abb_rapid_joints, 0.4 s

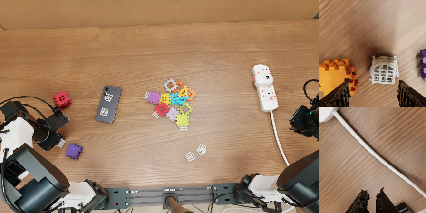R joints -42 90 71 -72 0 -1, 202 -427 144, -1 1 -100, -67 -75 0, 6. L joints 40 95 55 -45 0 82, 224 436 58, 7 5 -100, -66 -74 -8, 46. Camera 33 32 908, 33 0 -94, -4 -100 -1
T_ROB_R: MoveAbsJ [-42.4,90.0,70.5,-71.5,-0.1,-0.8], vmax, fine, tool0;
T_ROB_R: g_MoveTo 5.6;
T_ROB_L: MoveAbsJ [40.3,94.8,54.6,-44.7,0.3,81.8], vmax, fine, tool0;
T_ROB_L: g_MoveTo 46.1;

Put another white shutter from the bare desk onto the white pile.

T_ROB_R: g_MoveTo 4.9;
T_ROB_L: MoveAbsJ [31.2,85.1,46.1,-46.3,0.3,81.7], vmax, fine, tool0;
T_ROB_L: g_MoveTo 39.6;
